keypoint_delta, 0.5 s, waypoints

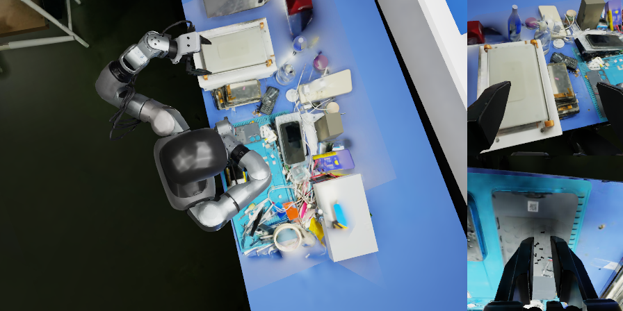R -35 1202 127, 1 100 -2, -26 2 96, 14. L -84 952 327, 82 57 -1, 0 -3 -100, 82. Camera 1225, -1 100 5, 100 1 0

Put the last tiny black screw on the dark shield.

R495509498496500504499500496 L500500500
